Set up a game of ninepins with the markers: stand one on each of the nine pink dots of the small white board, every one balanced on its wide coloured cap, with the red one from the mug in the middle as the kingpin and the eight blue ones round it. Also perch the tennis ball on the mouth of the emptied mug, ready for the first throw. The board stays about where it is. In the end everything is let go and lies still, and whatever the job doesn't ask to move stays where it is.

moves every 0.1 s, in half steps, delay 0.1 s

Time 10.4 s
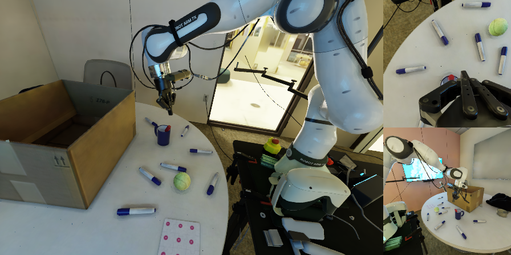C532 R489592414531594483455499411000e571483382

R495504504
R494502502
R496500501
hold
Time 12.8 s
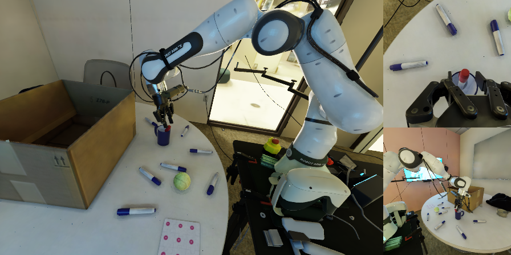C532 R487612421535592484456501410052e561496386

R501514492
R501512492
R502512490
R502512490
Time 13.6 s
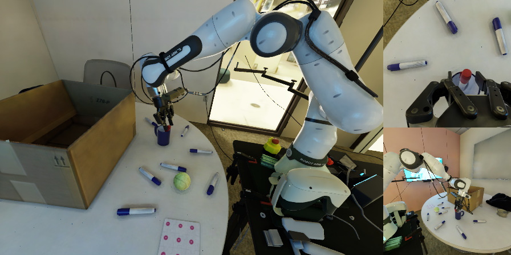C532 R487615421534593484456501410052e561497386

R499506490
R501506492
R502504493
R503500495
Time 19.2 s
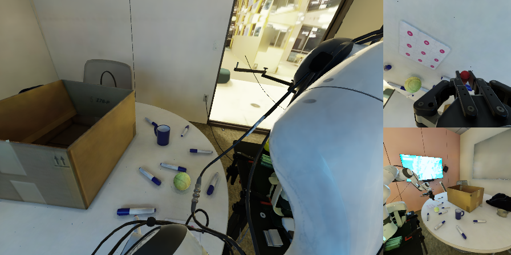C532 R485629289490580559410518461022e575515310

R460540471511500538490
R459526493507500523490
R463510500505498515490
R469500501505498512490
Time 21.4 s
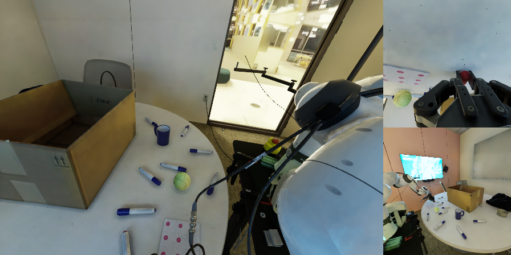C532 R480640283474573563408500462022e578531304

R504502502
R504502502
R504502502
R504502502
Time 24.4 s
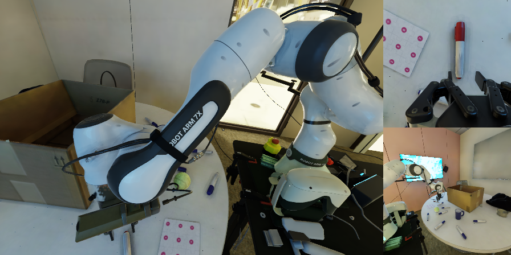C532 R470634304511598482408504461052e557506346

R496524474490494504500
R491516474492494507500
R485504479492496507500
R480496483492496509500
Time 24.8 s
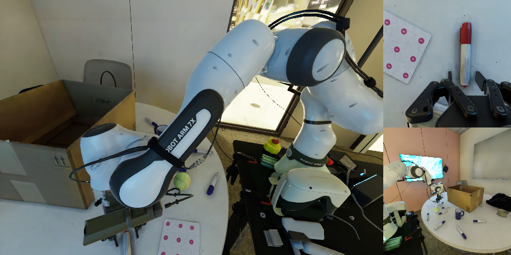C532 R472640302514597479408505460052e555509347

R480492486492496509500
R480490486494496508500
R481492487494496508500
R481494487494496508500
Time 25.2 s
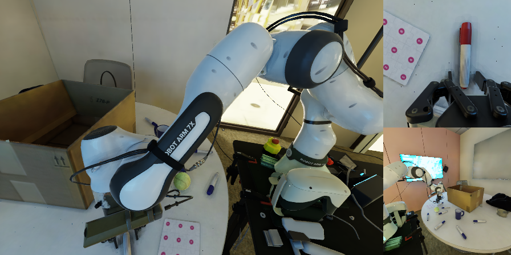C532 R472641302514597479408504460052e555510347

R484494487494496508500
R484494487494496508500
R484494487494496508500
R484494487494496508500
R484494487494496508500
R487492490495498507500
R490492495
R496492498
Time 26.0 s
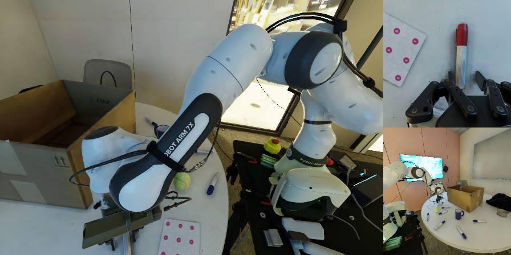C532 R470641300511597477409501459052e555510347

R498494501
R501494502
R501494502
R501494502
R501494502
R501494502
R501496502
R504496502
R504496502
R504496502
R504498502
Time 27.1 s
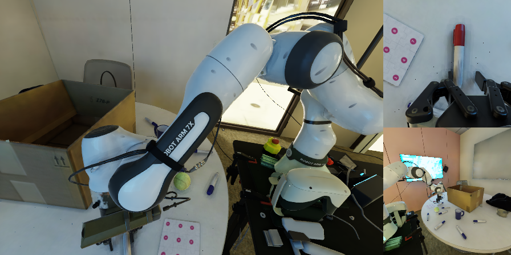C532 R469640300510597476409499459052e555510347

R505498503
R505500503
R507500502
R506500500
R506500500
hold
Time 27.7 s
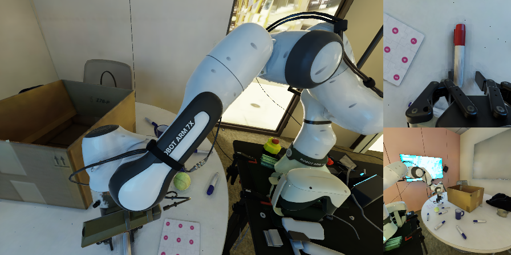C532 R470640300510597476409499459052e555510347

hold
hold
hold
hold
R500500500500500500460
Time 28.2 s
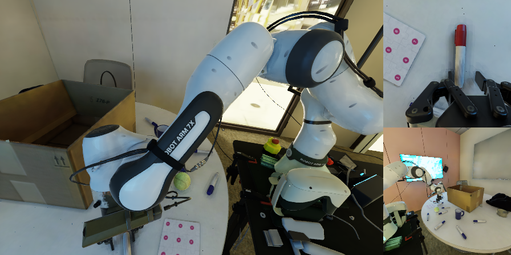C532 R470640300510597476409500459052e555510347

R500500500500500500460
R500500500500500500460
R499500498500500500462
R499500498500500500472
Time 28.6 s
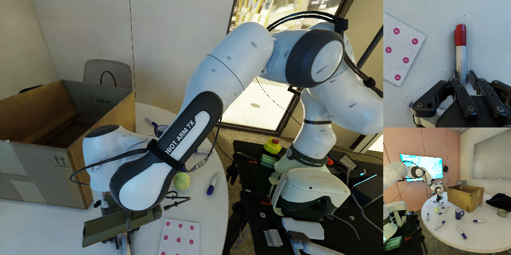C532 R470640300510597476409500459023e555510347

R499500498500500500482
R500490500502500499483
R500478500502500499483
R506466500514504498490
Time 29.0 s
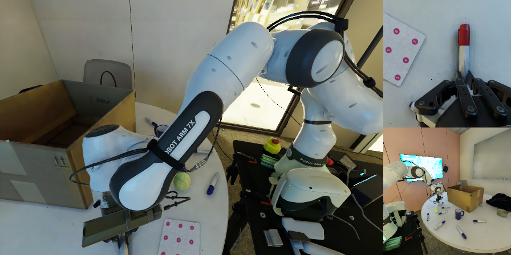C532 R470640300510597476409500459017e555509347

R513456502526506496490
R526452506550512497490
R535450510568516499490
R549442508584520502490
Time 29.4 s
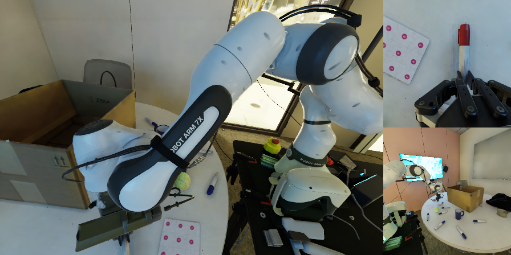C532 R472634300513598487408507462017e558506343

R556436507592522505490
R564426510600524512490
R567420513604524516490
R568420515606522522490
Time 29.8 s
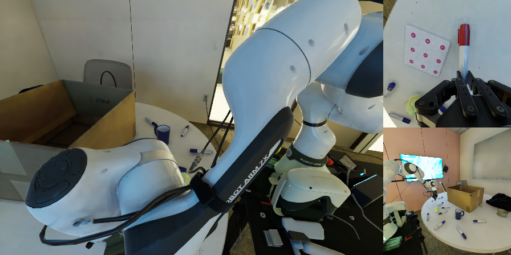C532 R485625301516595528405522478017e568503327

R564424513606518525490
R553440510603514530490
R543452507601510532490
R527470503594506532490
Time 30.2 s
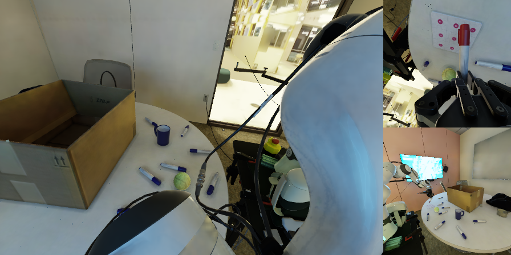C532 R501612303517570569403523500017e577508313

R513480500586502532490
R499490496571498531490
R491496492562496529490
R487506490545494525490
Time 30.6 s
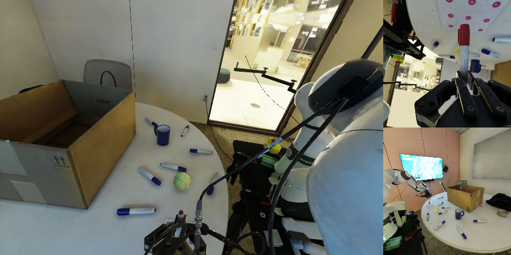C532 R509609305515542589402514510017e580522304

R488514489534494521490
R487518488523492517490
R487516488516492515490
R484508485512492514490
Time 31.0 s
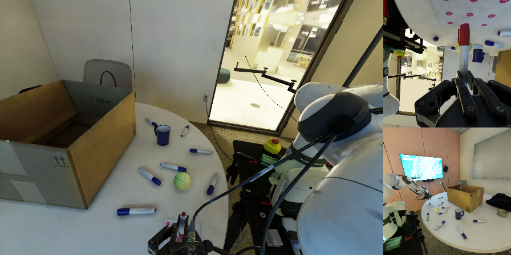C532 R510611307515527595401506513017e580536302

R483500483508492512490
R483494483508492512490
R483494483506492510490
R484496485506492510490
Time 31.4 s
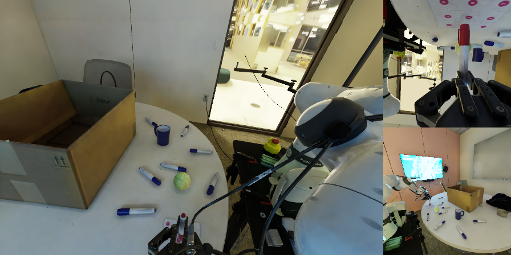C532 R510612307514526596401505513017e580538302

R485498486506492510490
R490502488508492509490
R495506491505494506490
R500512494503496503490
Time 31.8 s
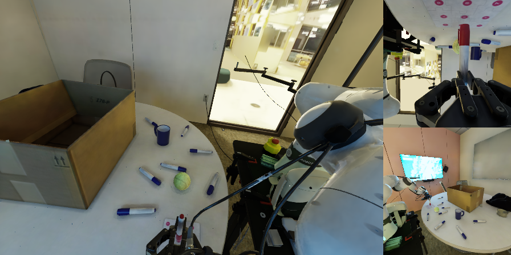C532 R509612306512524596401502512017e581539302

R503514500
R501516502
R500516503
R501516502
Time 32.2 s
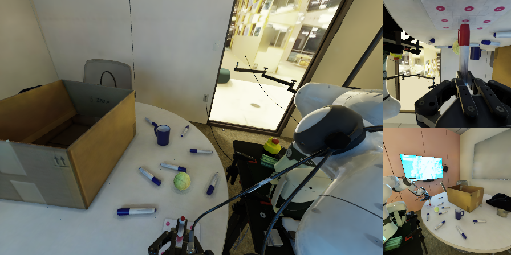C532 R510614306510522597401501510017e581542301

R500516500
R499512498
R497510497
R497508497
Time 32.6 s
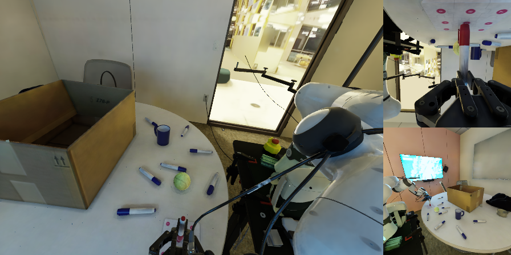C532 R510615307511521597401501511017e581542301

R496508495
R496508495
R496508495
R499506496
R502504499
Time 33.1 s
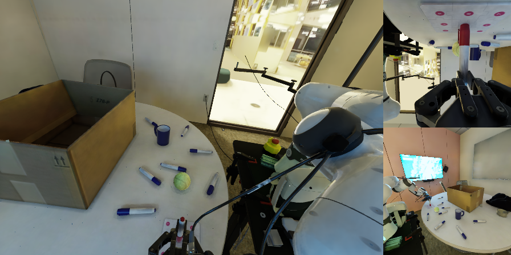C532 R510616306510522597400501510017e581542301

R502504499
R502504499
R502504499
R502504499498500501525
R502504499498500501525
R502504499497500500525
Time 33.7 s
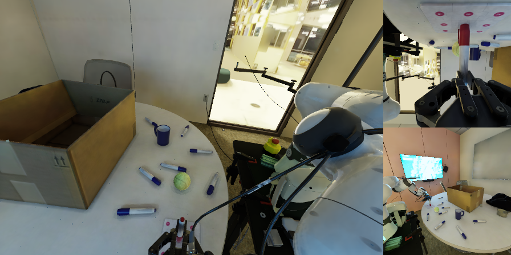C532 R509616306509523597400500509021e581542301

R507498502500502500516
R507490499502502499506
R505486496
R502478487
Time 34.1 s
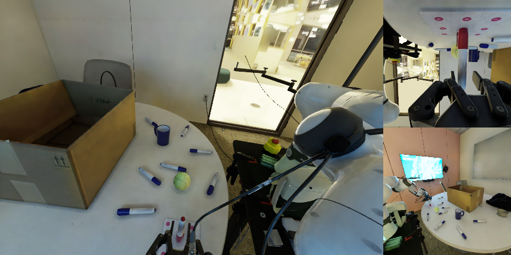C532 R509617306508524597400500509042e582542301

R503470479
R501464470
R501456465
R498446464
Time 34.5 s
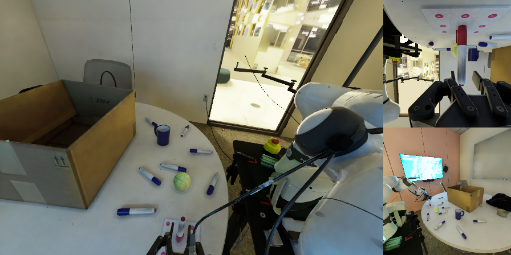C532 R509614303508525597400499509042e582542301

R495440470503502495500
R482426497505500493500
R470414523505500493500
R453412565505500493500
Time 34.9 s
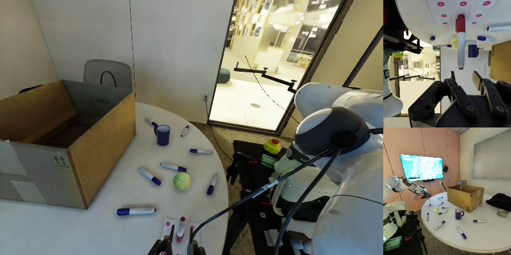C532 R509607298508526596400498509042e582542301

R441412593505500493500
R425432631501500492500
R418452656498498489500
R425474652482496479500
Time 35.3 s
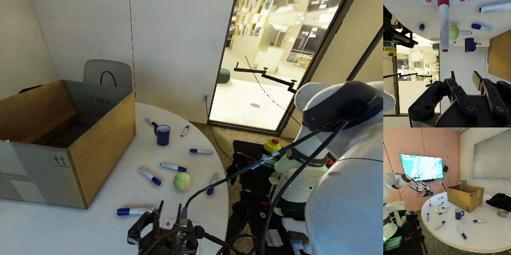C532 R499597310509526596401497510042e580530303

R437488639468492469500
R449496615452488462500
R459496599441482459500
R462508596427476455500
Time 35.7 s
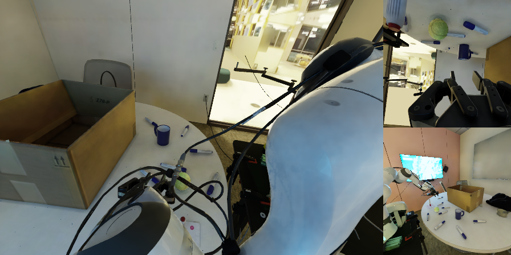C532 R487598330510540591401509507042e575515311

R461518599416472451500
R461530602409466452500
R458536605405462455500
R460540598409458462500
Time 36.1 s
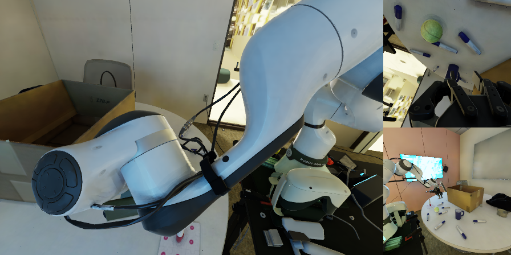C532 R479603345512572569405529486042e572498326

R462542588413456469500
R466546574419454477500
R467550563423454482500
R468554554424452486500
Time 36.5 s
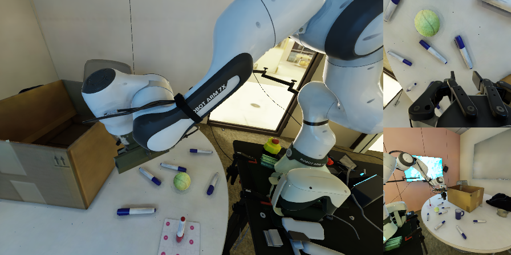C532 R473610359514593533415528456042e567489346

R467558550426452490500
R465564546428452496500
R464574544429454500500
R465592533442460503500
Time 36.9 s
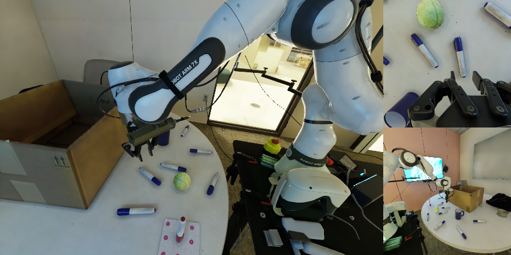C532 R471617365515599498427510432042e563491362

R463608524454468505500
R467604510471478504500
R470594499484484503500
R472572495491488502500
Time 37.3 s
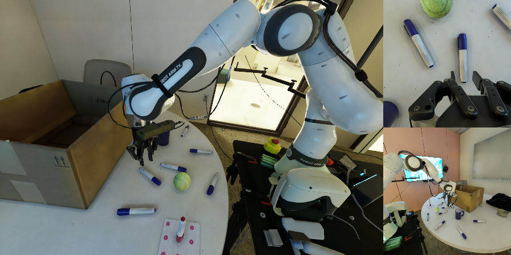C532 R470630368515596479436493424042e558498373

R473552497494490502500
R474534504497492503500
R476526512497492503500
R478522514497492503500
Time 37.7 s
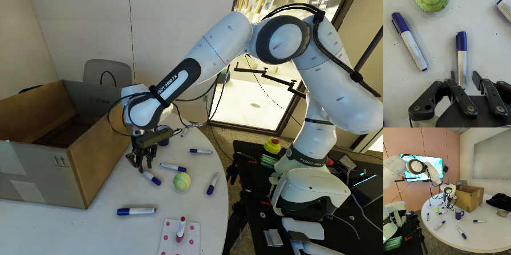C532 R469636366516596477437492423042e555503373

R481522514497492503500
R482524513497494503500
R482524513498494501500
R482522513498494501500
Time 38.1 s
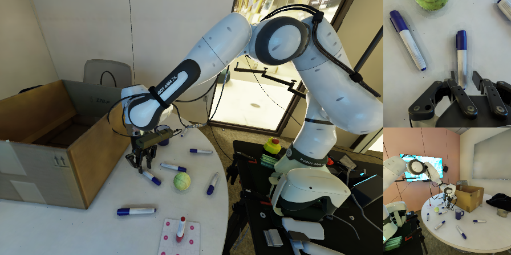C532 R469637366515596477437491423042e555503373

R482520513498494501500
R481518514498494501500
R481518514498494501500
R481518514498494501500
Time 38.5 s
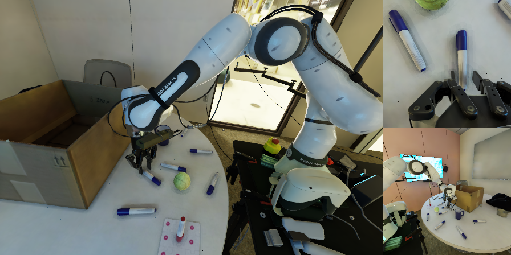C532 R469638366515596477437491423042e555504373

R483516514498494501500
R488510513
R492502512
R497496508
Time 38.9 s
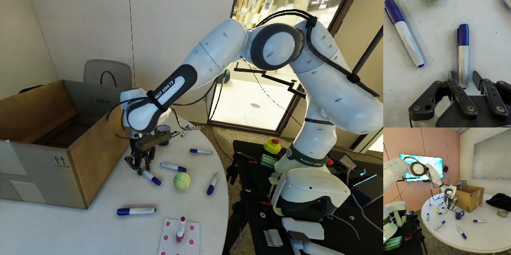C532 R467640367515596477439490421042e554507373

R501496504
R506496500
R506496498
R505496496
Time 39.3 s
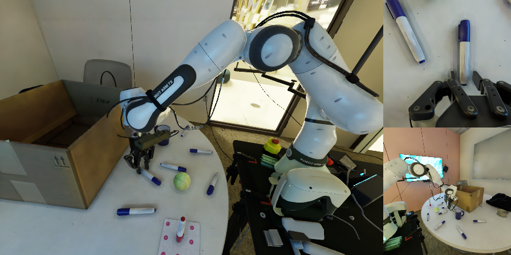C532 R466640368515596477440490421042e553507374

R503496497
R503496497
R503496497
R502496499
R502496499
R502496499
R502496499
R502496499
R502496499
R502496499
R503496500
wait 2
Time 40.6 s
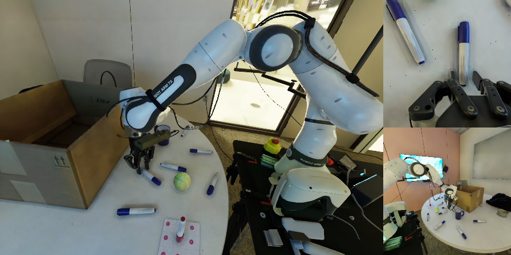C532 R467640367515596477440490421042e553507374

hold
hold
R504502502
R504502502500500500460
R503500500500500500460
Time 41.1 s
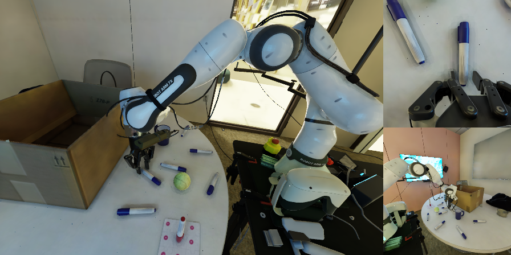C532 R467640367515596477440490421040e554507374

R503500500500500500461
R500498500500500500472
R500500500500500500482
R500500500500500500483
